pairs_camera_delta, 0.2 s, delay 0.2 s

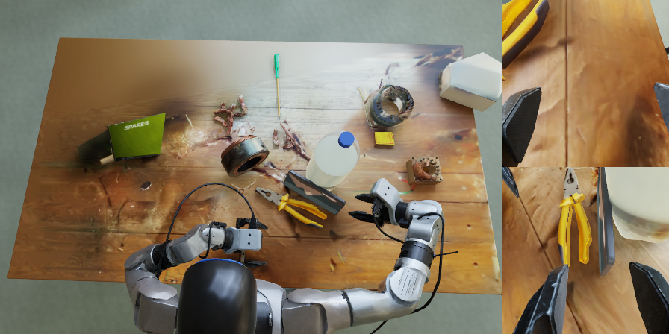R 262 97 905, -73 -7 68, 51 -72 48, 44. L 32 203 939, 81 24 54, -8 95 -30, 82. Camera 1017, -1 -29 -96

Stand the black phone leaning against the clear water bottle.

R: position x=+1 y=-7 z=-6 rotation rx=+1.9 ry=+0.5 rz=-0.2 grip=+1 | L: position x=+0 y=+0 z=+0
